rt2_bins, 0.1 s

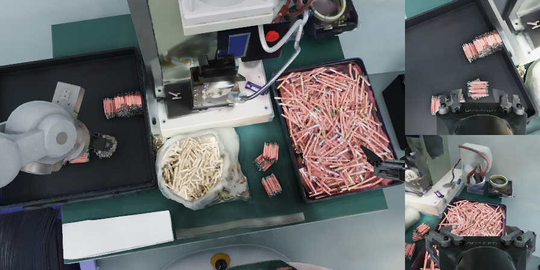R 303 -332 169, 78 24 -57, 29 -96 0, 102. L 403 241 100, 24 -10 -97, -40 -92 0, 63. Camera 100 65 1012, 29 -5 -95, -16 -99 0

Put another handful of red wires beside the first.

0 128 128 128 128 128 128 0 127 128 128 129 127 133 94
